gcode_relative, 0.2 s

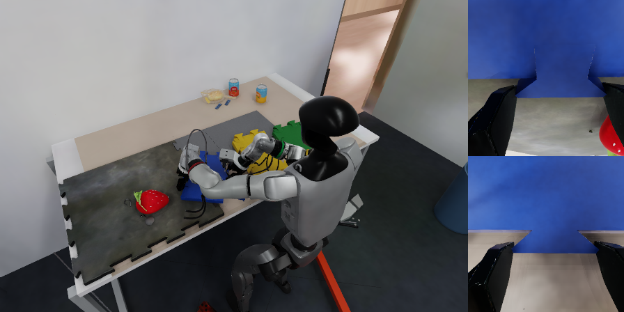R 285 147 37, 33 48 -81, 82 -58 -1, 66. L 337 319 40, 19 27 -94, -81 58 0, 66. Camera -354 467 828, 63 -35 -69, -48 -88 0

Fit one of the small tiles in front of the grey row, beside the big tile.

T1 G91 G1 X-3.9 Y-15.9 Z0.5 A0.0 B0.3 C6.0 S24.9
T2 G91 G1 X-20.8 Y-13.1 Z0.9 A0.0 B-0.1 C6.4 S24.2
